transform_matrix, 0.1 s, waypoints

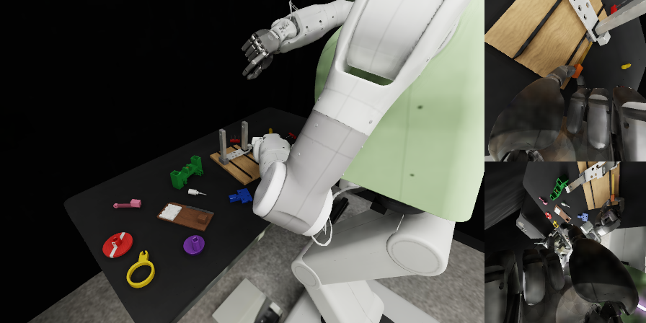R 441 -15 364, 36 58 -73, 19 -81 -55, 26, tips -45 -78 197, -43 -112 197, -24 -79 96, -4 -83 91, 16 -88 80. L 355 -26 42, 81 -17 -56, -20 -98 1, 12, tips -40 84 193, -41 103 193, -25 76 99, -5 79 94, 14 82 85. Camera -67 610 564, 53 -62 -57, -76 -65 0
right matrix: 0.915 0.189 0.356 0.441 -0.057 -0.813 0.580 -0.015 0.399 -0.551 -0.733 0.364; gripper: 0.026; thumb: -0.045 -0.078 0.197; index: -0.043 -0.112 0.197; middle: -0.024 -0.079 0.096; ring: -0.004 -0.083 0.091; little: 0.016 -0.088 0.080
left matrix: 0.552 -0.200 0.809 0.355 -0.101 -0.980 -0.173 -0.026 0.827 0.014 -0.561 0.042; gripper: 0.012; thumb: -0.040 0.084 0.193; index: -0.041 0.103 0.193; middle: -0.025 0.076 0.099; ring: -0.005 0.079 0.094; little: 0.014 0.082 0.085

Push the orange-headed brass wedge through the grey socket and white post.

right matrix: 0.915 0.189 0.357 0.441 -0.058 -0.813 0.579 -0.015 0.400 -0.551 -0.733 0.364; gripper: 0.029; thumb: -0.045 -0.079 0.197; index: -0.043 -0.111 0.197
left matrix: 0.556 -0.197 0.808 0.355 -0.106 -0.980 -0.166 -0.025 0.825 0.007 -0.565 0.040; gripper: 0.000; thumb: -0.040 0.083 0.193; index: -0.041 0.104 0.193
